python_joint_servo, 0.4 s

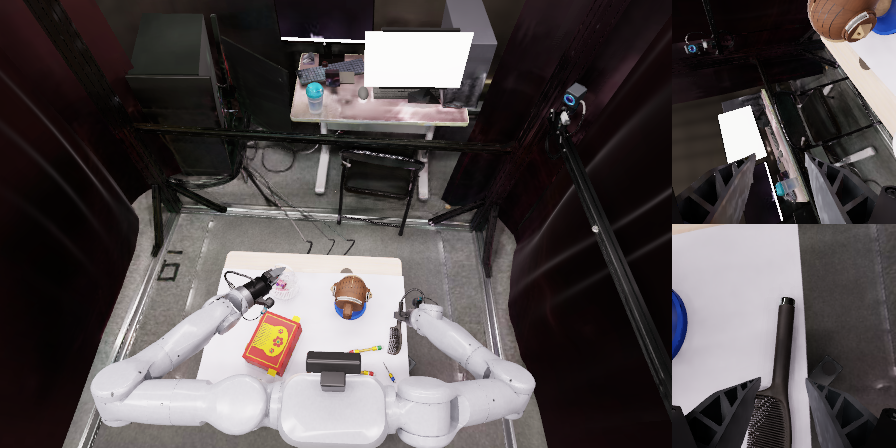R joints -64 -28 26 -96 104 27 -31, 383 -259 102, 34 14 -93, -7 -98 -17, 33. L joints -8 0 39 -119 31 -3 9, 437 198 378, 74 -59 -32, -12 36 -93, 36. Camera -105 -16 1518, 54 3 -84, 4 -100 -1
right.servo_j([-1.122, -0.488, 0.452, -1.674, 1.816, 0.465, -0.549])
right.gripper.move(0.033)
left.servo_j([-0.137, 0.005, 0.688, -2.084, 0.548, -0.057, 0.163])
left.gripper.move(0.036)

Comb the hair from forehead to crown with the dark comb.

right.servo_j([-1.116, -0.522, 0.455, -1.635, 1.843, 0.474, -0.558])
right.gripper.move(0.032)
